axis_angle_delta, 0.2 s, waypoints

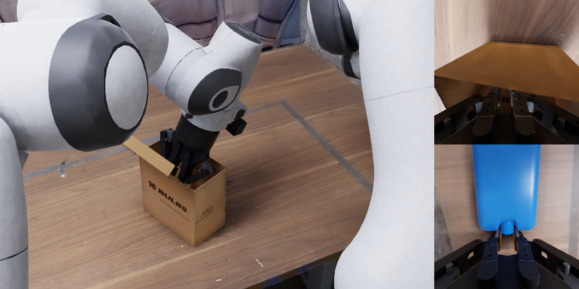R 466 -655 21, -1 1 -100, 10 99 1, 20. L 503 -124 104, 11 37 -92, -91 -33 -24, 16. Camera -221 134 806, 70 -34 -63, -43 -90 0

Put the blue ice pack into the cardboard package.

right position: -0.3 0.0 0.2; rotation: -0.16 -0.96 0.23 0.5; gripper: 0.0
left position: -0.9 -0.3 3.7; rotation: -0.72 0.47 -0.51 0.1; gripper: 1.6
